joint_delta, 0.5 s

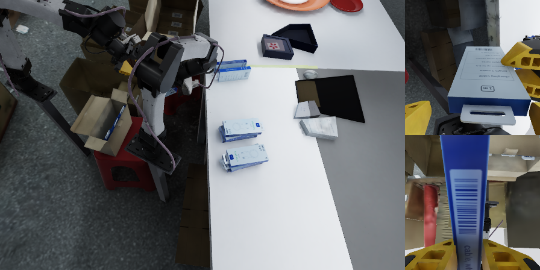R joints -7 101 72 -89 -45 53, 238 -220 155, -24 75 -62, -95 -31 -2, 17. L joints -63 103 85 -30 6 -83, 212 -132 189, 22 -63 -74, 24 -70 67, 81. Camera -275 -604 865, 46 17 -87, 47 -88 7

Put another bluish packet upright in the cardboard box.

R500500500500500501495 L497501505506497497479
